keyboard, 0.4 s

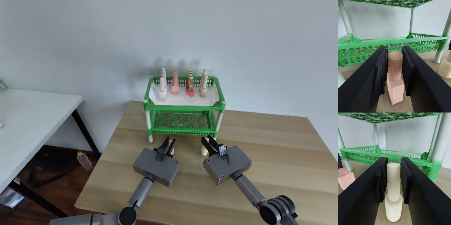R 151 523 408, -42 4 91, 91 -1 42, 17. L 3 532 406, 41 3 91, 91 0 -42, 18. Base. Head 0 42. Camera 613, 0 67 74, 100 1 0

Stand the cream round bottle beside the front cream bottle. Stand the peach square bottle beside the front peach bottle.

R> r41 s2 x5 L> d1 r43 s1 j1 x4
